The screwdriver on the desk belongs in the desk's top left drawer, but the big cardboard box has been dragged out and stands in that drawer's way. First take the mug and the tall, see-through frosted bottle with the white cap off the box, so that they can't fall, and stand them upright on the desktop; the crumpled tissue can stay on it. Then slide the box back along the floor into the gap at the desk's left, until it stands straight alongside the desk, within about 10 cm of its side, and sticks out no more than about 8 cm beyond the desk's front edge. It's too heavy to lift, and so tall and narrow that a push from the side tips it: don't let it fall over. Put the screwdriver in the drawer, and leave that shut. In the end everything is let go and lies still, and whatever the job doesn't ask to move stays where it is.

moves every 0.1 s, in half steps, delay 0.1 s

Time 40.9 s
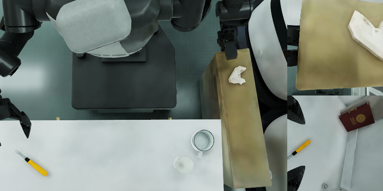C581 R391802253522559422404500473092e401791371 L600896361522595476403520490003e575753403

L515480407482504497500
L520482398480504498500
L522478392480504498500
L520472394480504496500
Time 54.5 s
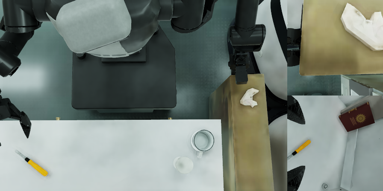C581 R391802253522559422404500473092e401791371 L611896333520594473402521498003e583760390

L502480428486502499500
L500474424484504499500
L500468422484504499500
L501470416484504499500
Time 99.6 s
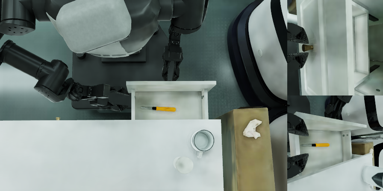C581 R486855300575566494493500400041e369780345 L530890324493564424400499509019e555772400

L501500464
L501500464
L501500464
L502500470
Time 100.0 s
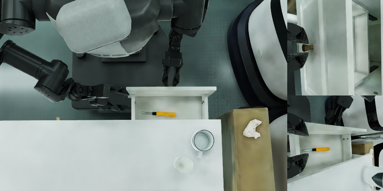C581 R486855300575566494493500400041e369780345 L530890318493564424400499509019e556773398

L500500470
L501500468
L501500464
L501500464
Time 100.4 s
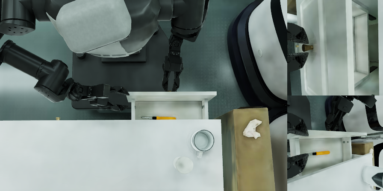C581 R486855300575566494493500400041e369780345 L530890313493564424400499509019e557775397

L501500464
L501500464
L501500466
L500500472
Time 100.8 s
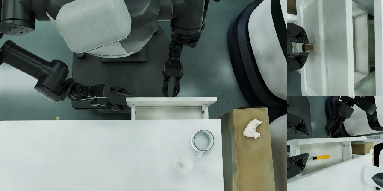C581 R486855300575566494493500400041e369780345 L530890307493564424400499509019e557776394

L500500472
L501500468
L501500464
L501500466
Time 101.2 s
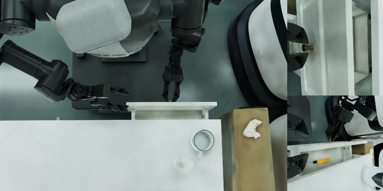C581 R486855300575566494493500400041e369780345 L530890301493564424400500509019e558778392

L501500466
L501500466
L499500466
L500500472
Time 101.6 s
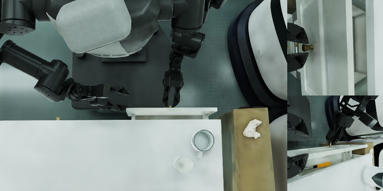C581 R486855300575566494493500400041e369780345 L530890296493564424400500509019e558779390

L500500474
L500500476
L500500476
L500500478
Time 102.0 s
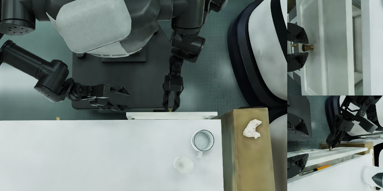C581 R486855300575566494493500400041e369780345 L530890291493564424400500509019e558781388

L500500480
L501500482
L501500484
L501500484
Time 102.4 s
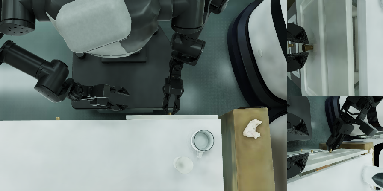C581 R486855300575566494493500400041e369780345 L530890288493564423400500509019e558782387

L501500486
L501500486
L501500488
L499500488
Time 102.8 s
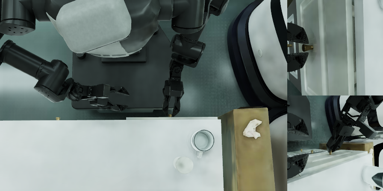C581 R486855300575566494493500400041e369780345 L530890286493564423400500509019e558782386

L499500488
L501500488
L501500490
L499500490
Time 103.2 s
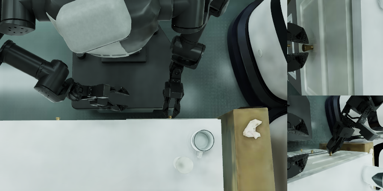C581 R486855300575566494493500400041e369780345 L530890285493564424400500509019e558783385

L499498488
L501498488
L501500488
L499500488
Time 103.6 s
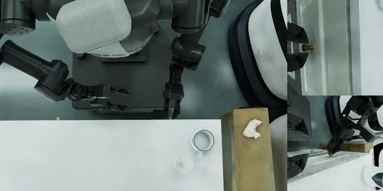C581 R486855300575566494493500400041e369780345 L530890284493564424400500509019e558783384

L499498490
L500498494
L500500494
L500500494
L500498494
L500498494
L500500494
L500500494
L500498494
L500498494500500500532
L500500494500500500532
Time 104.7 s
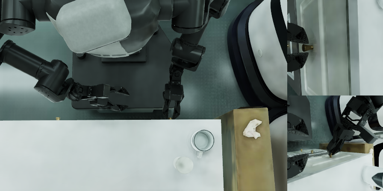C581 R486855300575566494493500400041e369780345 L530890283493565424400500509021e558783384

L500498494498500500528
L500496494498500500512
L498498496
L500498496
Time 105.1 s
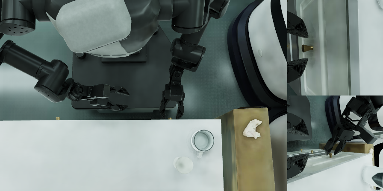C581 R486855300575566494493500400041e369780345 L530890283493564424400500509049e558783384

hold
hold
L499482514
L498466530
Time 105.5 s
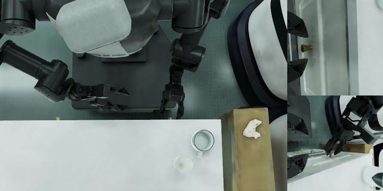C581 R486855300575566494493500400041e369780345 L530889283493564423400500509049e559782385

L500452550
L501444560
L500452552
L501464542
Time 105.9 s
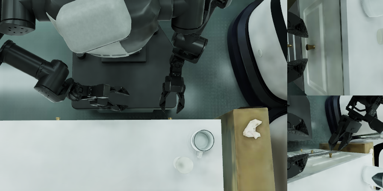C581 R486855300575566494493500400041e369780345 L530879292493564423400500509049e563775392

L502480522
L501494510
hold
hold
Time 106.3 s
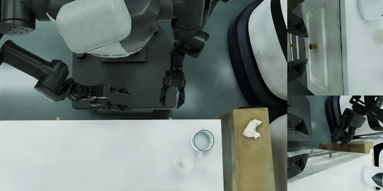C581 R486855300575566494493500400041e369780345 L530876295493564423400500509049e565772395

hold
hold
hold
hold
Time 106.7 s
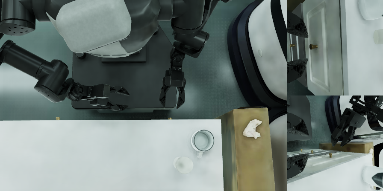C581 R486855300575566494493500400041e369780345 L530876295493564423400500509049e565772395

hold
hold
hold
hold
